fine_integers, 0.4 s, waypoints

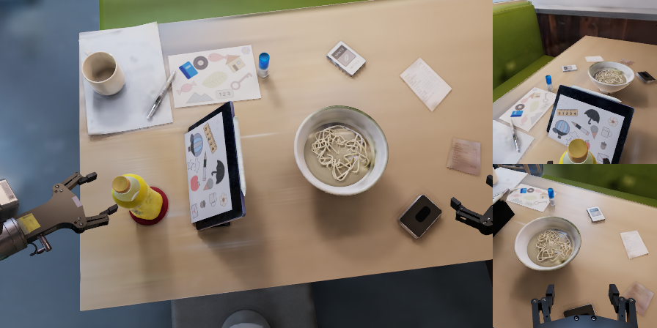R 257 -428 274, 76 32 -57, 39 -92 1, 71. L 342 216 243, 44 -77 -46, -87 -49 0, 65. Camera 163 -24 965, 27 -3 -96, -12 -99 0
25673,-42766,27367,-25848,-5338,-13518,7060,34164,21593,24339,20003,-11673,12161,6511

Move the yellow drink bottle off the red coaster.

25673,-42766,27367,-25848,-5338,-13518,7060,35809,18446,22081,20004,-11752,12038,6424
